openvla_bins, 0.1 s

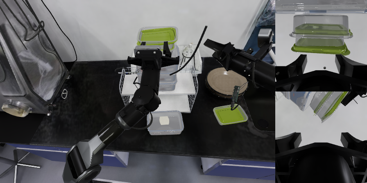R 250 -138 476, -55 -59 59, -64 -16 -75, 85. L 61 -164 517, 15 -85 50, -98 -5 20, 64. Camera 813, -13 -60 -79

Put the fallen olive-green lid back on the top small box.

128 128 128 128 128 128 254 128 126 130 128 128 128 195
